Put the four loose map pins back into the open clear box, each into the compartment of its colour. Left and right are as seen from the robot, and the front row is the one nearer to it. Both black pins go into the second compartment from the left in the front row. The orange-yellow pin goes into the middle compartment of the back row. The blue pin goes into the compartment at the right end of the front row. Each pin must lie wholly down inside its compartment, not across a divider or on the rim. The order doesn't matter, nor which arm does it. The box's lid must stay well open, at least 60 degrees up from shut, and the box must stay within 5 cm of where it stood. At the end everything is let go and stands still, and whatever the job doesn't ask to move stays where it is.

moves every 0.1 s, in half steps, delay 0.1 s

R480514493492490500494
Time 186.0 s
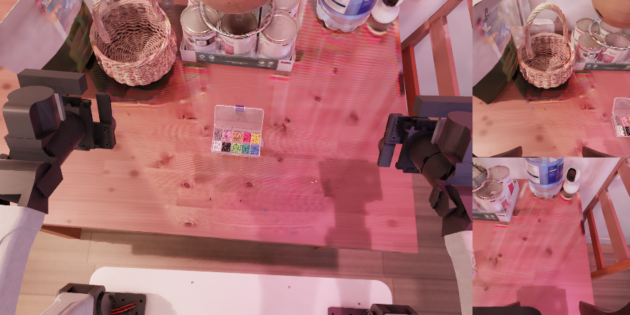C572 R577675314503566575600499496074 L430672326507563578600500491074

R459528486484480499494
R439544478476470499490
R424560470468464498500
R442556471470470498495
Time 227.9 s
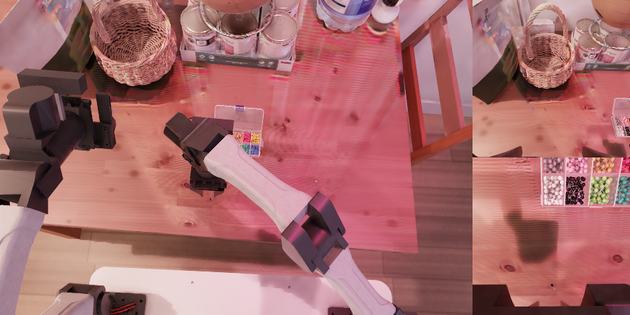C572 R482724300499600502600501491026 L430671326507563578600500491074

R503548490494496492500
R503540490494496494500
R501536490496496496500
R503534490496496496500
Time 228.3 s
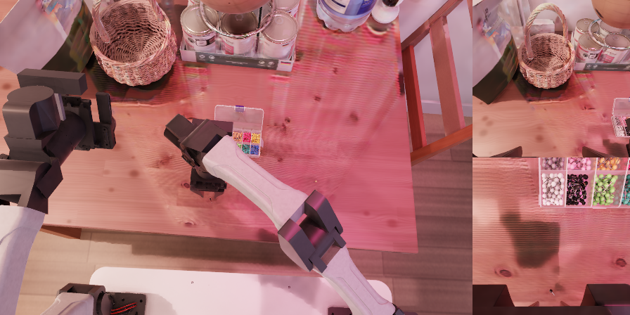C572 R482727300500600501600500491026 L430671326507563578600500491074

R503538490494498496500
R500536492496498496500
R498534492
R500534492
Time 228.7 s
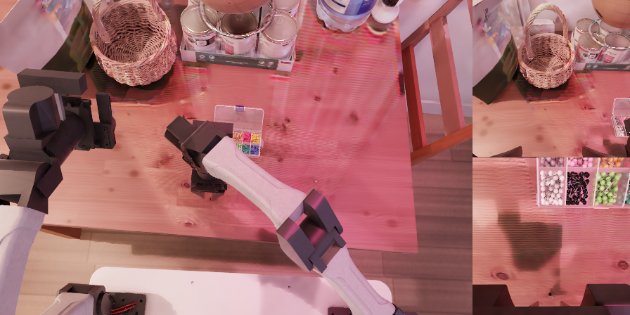C572 R482729300501600501600500491026 L430671326507563578600500491074

R501534490496498496500
R503532490494498496500
R503532488494498494500
R501528490496498496500
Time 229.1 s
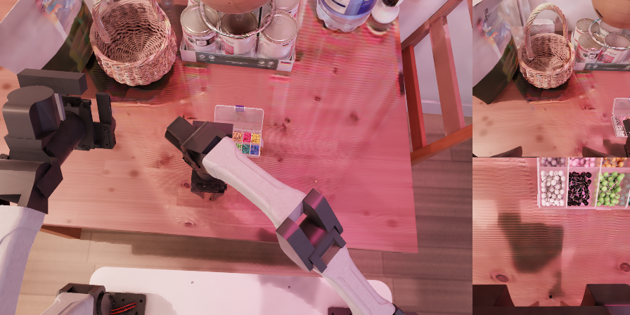C572 R482730300500600501600500491026 L430671326507563578600500491074

R501526490496498496500
R502520492
R500510496
hold
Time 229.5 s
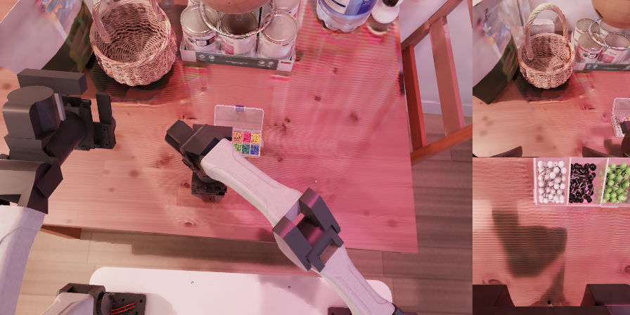C572 R483733299502600499600498492026 L430671326507563578600500491074

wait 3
R500502500
R500508500
R500508500500500500475
R500506500500500500475
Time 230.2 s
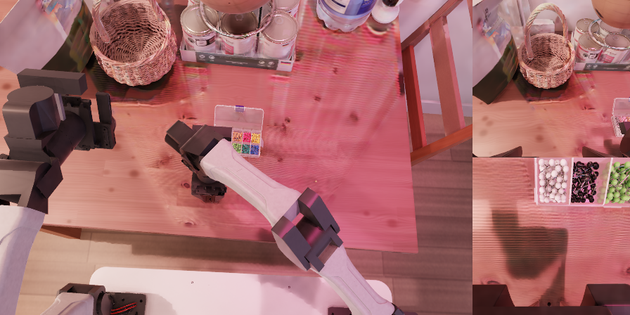C572 R482733299502600499600498492019 L430671326507563578600500491074

R508506498500500496489
R508500500
R508500500
R508500500
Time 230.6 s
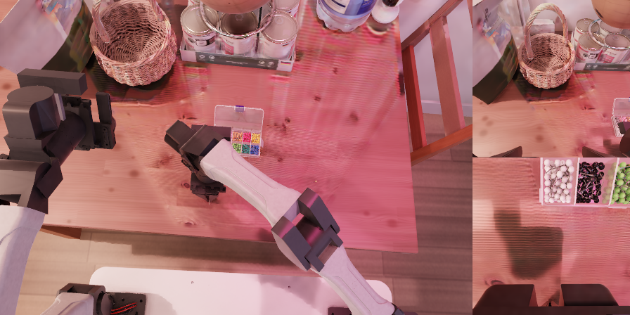C572 R482733299501600499600499492002 L430671326507563578600500491074

R509464510498508502499
R509426519498514506499
R515404543495526514499
R518396565493538522499
R531418576490544527499
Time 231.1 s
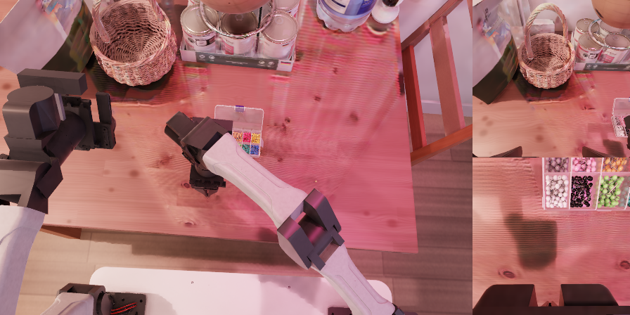C572 R481725303496600500599504488002 L430671326507563578600500491074

R538444574486546527499
R527472545485534519499
R515472545489530523499
R507468554494532528499
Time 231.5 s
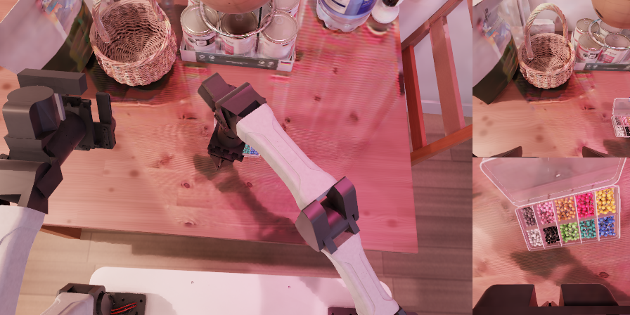C572 R488717316484599498593515467002 L430671326507563578600500491074

R499470544496526526499
R504472560498532528499
R512472573498538530499
R512478575496544528499
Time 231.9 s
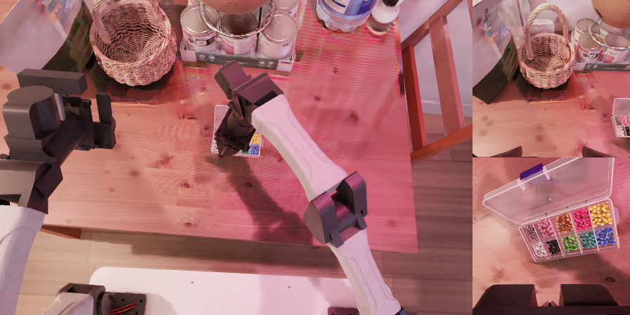C572 R489715323473596499586524455002 L430671326507563578600500491074

R512480573494548526499
R505484554495544522499
R496488536497540520499
R493498518497528514499
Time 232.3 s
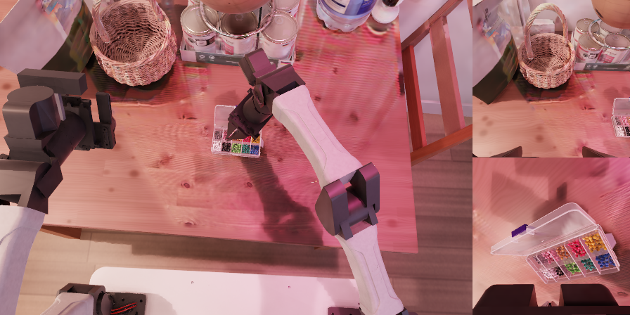C572 R493718333464593502572529436002 L430671326507563578600500491074

R485484517503518512499
R485472525509512512499
R489474521509508510499
R495484512504506508499
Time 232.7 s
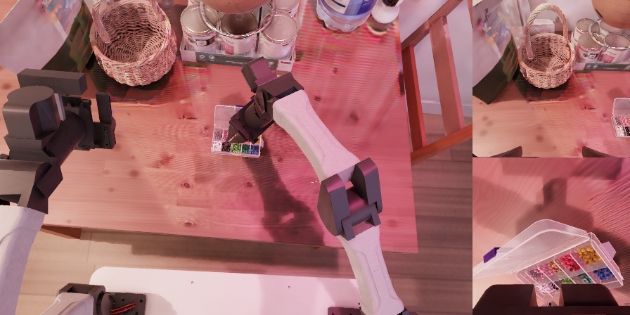C572 R493723333462593501566528430002 L430671326507563578600500491074

R496488506502506506499
R498484506502506504499
R498478508502506504499
R496474508504504504499
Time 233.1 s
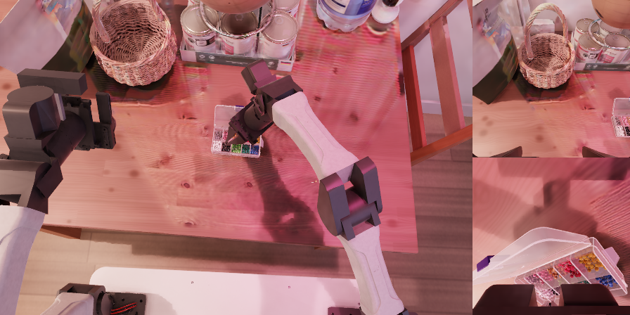C572 R492725334462592501565528430002 L430671326507563578600500491074

R496474508504504504499
R498476508504504504499
R498476508504504504499
R498482508504504504499
R498490506502504504499
R500494504
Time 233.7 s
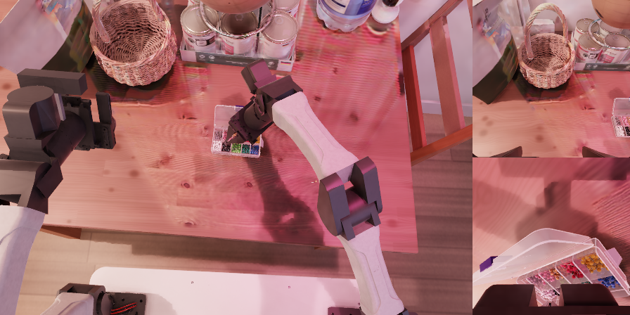C572 R492725334462592502565529430002 L430671326507563578600500491074

R500494504
R500488504
R498484506
R500482506
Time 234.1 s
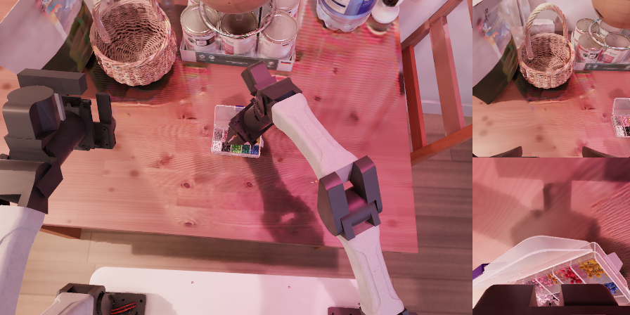C572 R492727334462592502565529429002 L430671326507563578600500491074

R500482504
R500482504
R500482504
R500482502
R500484502
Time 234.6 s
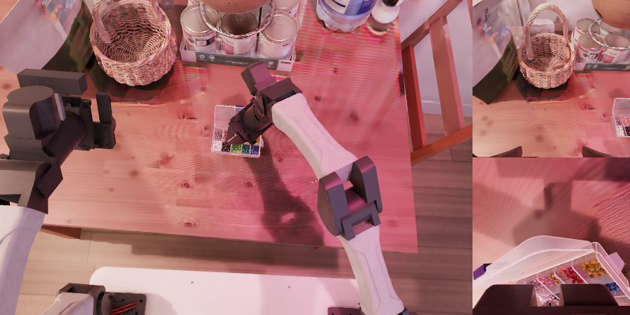C572 R492727334461592502564529429002 L430671326507563578600500491074

R500484502
R500482504
R498484502
R498490502
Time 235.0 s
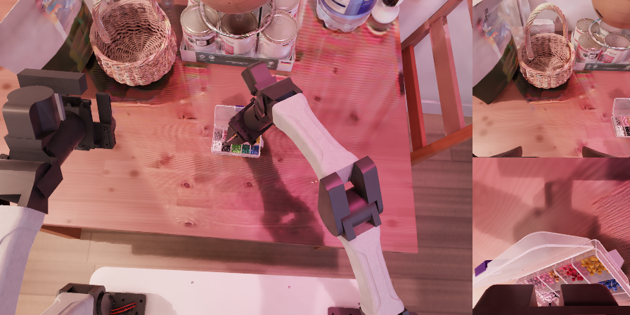C572 R492726334461592503564529429002 L430671326507563578600500491074

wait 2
R502504500
R500504500
R500504500
R500504500
R500504500
R500504500
R500504500
R500504500
R500504500
R500504500
R502504500
R502504500500500500514
R500504500500500500509
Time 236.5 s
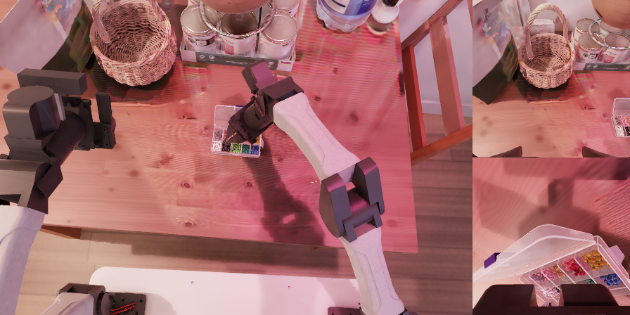C572 R492724334460592504563530429002 L430671326507563578600500491074

R500504500500500500508
R500504500500500500495
R500504500500500500505
hold
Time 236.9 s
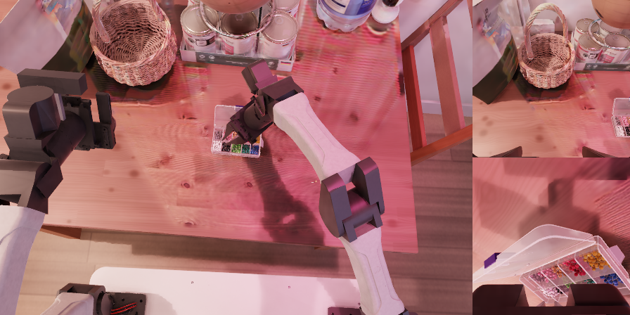C572 R492724334460592504563531429011 L430671326507563578600500491074

hold
R502504498
R500476500502500500500
R500450502506500502500
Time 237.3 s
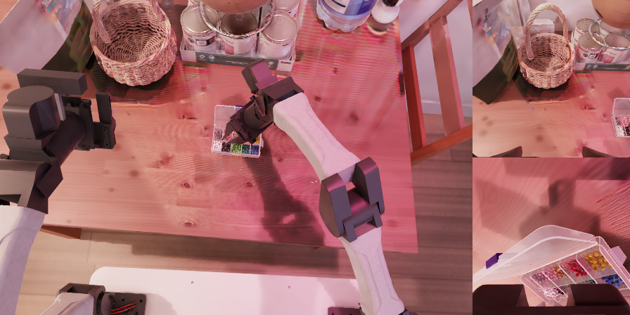C572 R491724335460591504563531429011 L430671326507563578600500491074

R525440490506510494500
R551434483505520488500
R573438474505524482500
R585454479505524480500
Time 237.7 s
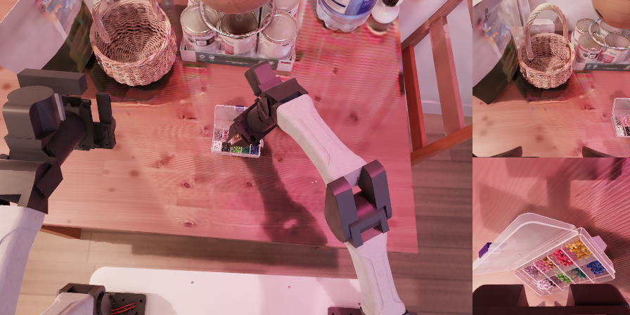C572 R495721331463593504562528426011 L430671326507563578600500491074

R587476485505522480500
R589496481503520478506
R589502477501518478506
R583498479503514480500
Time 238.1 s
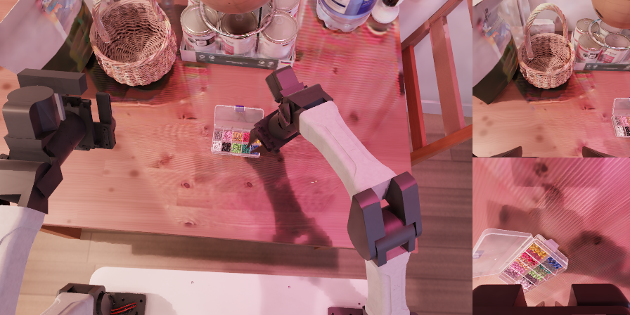C572 R508718326473596506556521420015 L430671326507563578600500491074

R583492481503514480500
R585492481505514480500
R585496479503514480500
R587500475501514480506
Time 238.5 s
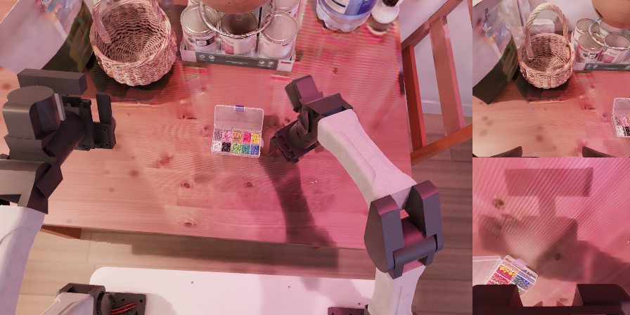C572 R521719321483598506552514416017 L430671326507563578600500491074

R587504475501514480506
R583506475501514480505
R585508475501516480500
R581510479501516480500
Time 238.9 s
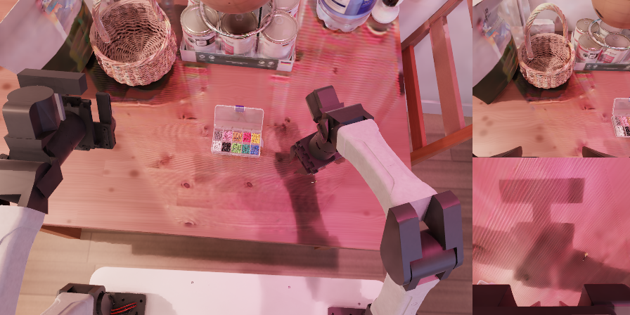C572 R534722315492600503546506411023 L430671326507563578600500491074

R575510482501516482500
R561512488501520482500
R550514491501522484500
R532506498501518488500
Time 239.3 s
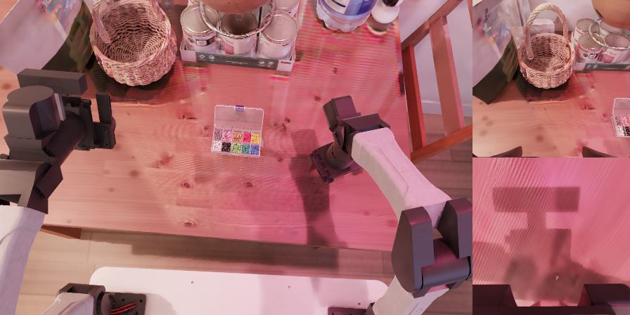C572 R545725311501600500538500408023 L430671326507563578600500491074

R520510503502512492500
R510512505504506494500
R508520504
R508522500500502496500
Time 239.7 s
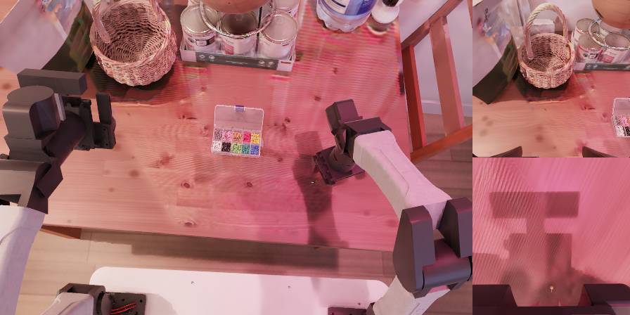C572 R547728311504600500534499406023 L430671326507563578600500491074

R508522502
R506518504
R506518500
R506516498496502496500
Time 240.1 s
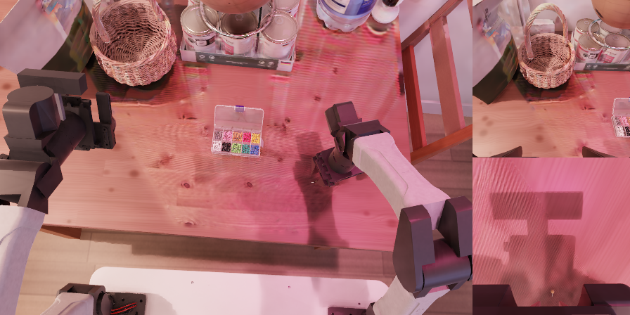C572 R547729311504600502533500406023 L430671326507563578600500491074

R508516496494502496500
R508516496494502496500
R508522496496502496500
R506522498
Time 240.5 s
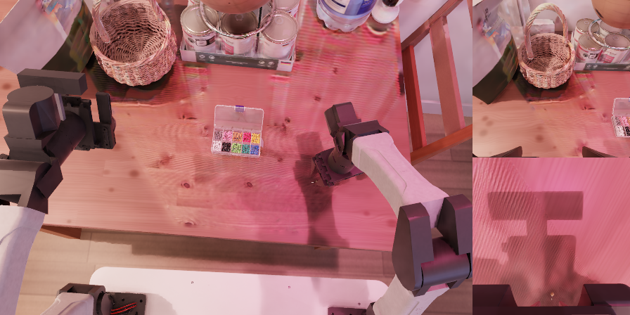C572 R547730311504600501533499406023 L430671326507563578600500491074

R504518500
R504512500
R502508502
R502506500
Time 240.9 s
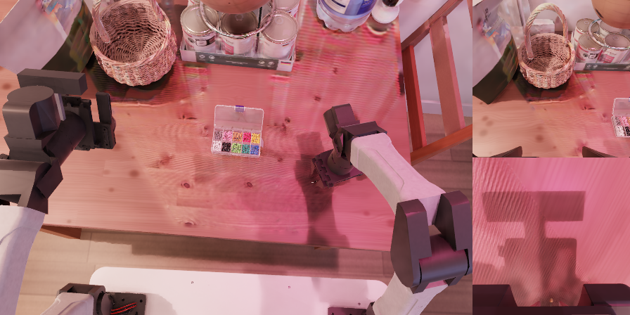C572 R548732311505600500533498406023 L430671326507563578600500491074

R504506500
R502506498
R502506498
R502504498
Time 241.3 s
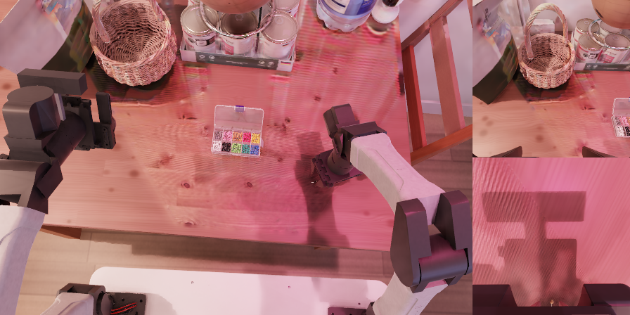C572 R548733311505600500533498405023 L430671326507563578600500491074

hold
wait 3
R500504500
R500508500
R500508500500500500478
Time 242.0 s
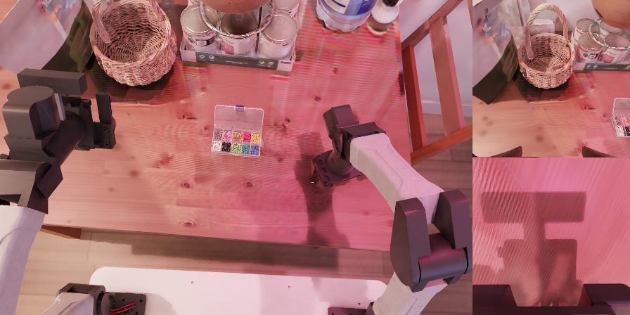C572 R548733311506600500533498405023 L430671326507563578600500491074

R500506500500500500478
R502506496498500500490
R502506498
R500506498
